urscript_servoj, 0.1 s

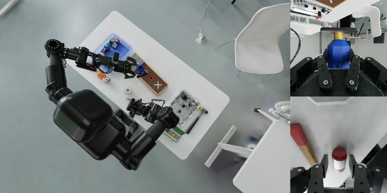R joints 87 -4 -48 96 -106 0 1, 194 -32 20, -12 45 -89, -97 -25 0, 40. L joints -59 49 -11 -112 101 -1 5, 396 50 267, 55 -76 -34, 81 59 -1, 50. Camera 143 -203 1316, 14 11 -98, 65 -76 0
servoj([1.5133, -0.0736, -0.8408, 1.6680, -1.8537, 0.0072, 0.0141]) # right
rq_move(137) # right
servoj([-1.0213, 0.8534, -0.1901, -1.9508, 1.7597, -0.0143, 0.0877]) # left
rq_move(109) # left

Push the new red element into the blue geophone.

servoj([1.5475, 0.0318, -0.7386, 1.6800, -1.7612, 0.2454, -0.0257]) # right
rq_move(134) # right
rq_move(233) # left
